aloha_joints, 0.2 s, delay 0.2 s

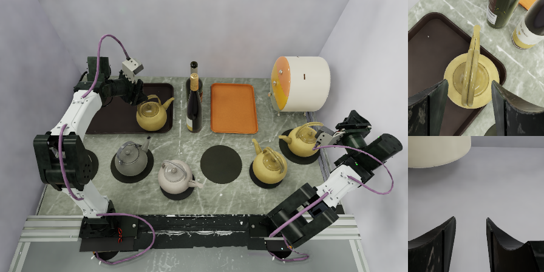R joints -56 64 43 9 -61 -100, 296 -512 289, 99 9 -9, 9 0 100, 34. L joints -2 99 84 -27 39 28, 451 208 213, 58 -63 -51, -73 -68 1, 50. Camera -171 -6 925, 52 -3 -85, -1 -100 3
[-0.028, 1.720, 1.465, -0.474, 0.688, 0.496, 0.57, -0.976, 1.123, 0.758, 0.153, -1.065, -1.752, 0.39]

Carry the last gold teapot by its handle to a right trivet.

[-0.040, 1.815, 1.493, -0.458, 0.755, 0.578, 0.57, -0.976, 1.123, 0.758, 0.153, -1.065, -1.752, 0.39]
